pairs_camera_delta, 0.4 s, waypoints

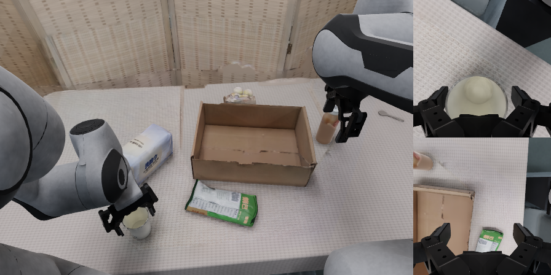R 285 -30 680, 2 64 77, 4 77 -64, 85. L -187 227 812, 16 76 63, -80 47 -37, 85. Camera 825, -3 -65 -76

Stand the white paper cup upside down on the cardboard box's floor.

L: position x=+2 y=+1 z=+6 rotation rx=-0.5 ry=+0.1 rz=-1.0
